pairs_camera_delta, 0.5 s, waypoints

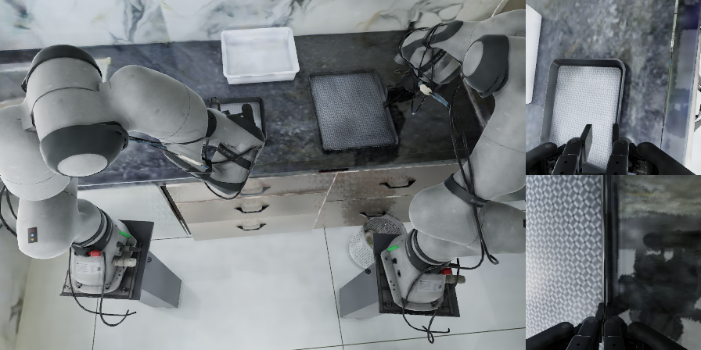R 465 -266 1369, -40 44 81, 91 9 40, 5. L -91 -127 1164, 13 -4 99, 19 98 1, 26. Camera 1125, 1 -43 -90

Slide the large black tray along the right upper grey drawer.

R: position x=+0 y=+5 z=-2 rotation rx=+0.3 ry=-0.1 rz=-0.5 grip=-5 | L: position x=+178 y=-79 z=+18 rotation rx=+6.3 ry=+20.6 rz=+25.9 grip=+1
